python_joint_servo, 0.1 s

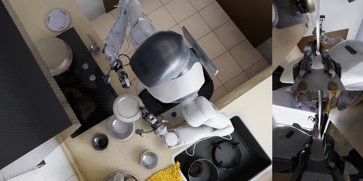R joints 57 27 -90 -127 37 -26 48, 194 -95 357, 9 100 0, 19 -1 -98, 34. L joints -63 60 93 -123 -22 -18 -62, 203 64 351, 17 -98 4, -16 1 99, 6. Camera 299 158 1574, -11 -16 -98, -84 54 0
right.servo_j([0.997, 0.471, -1.565, -2.208, 0.638, -0.459, 0.839])
right.gripper.move(0.034)
left.servo_j([-1.100, 1.042, 1.618, -2.155, -0.381, -0.315, -1.076])
left.gripper.move(0.006)

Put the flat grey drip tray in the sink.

right.servo_j([0.945, 0.461, -1.524, -2.199, 0.654, -0.480, 0.855])
right.gripper.move(0.035)
left.gripper.move(0.000)
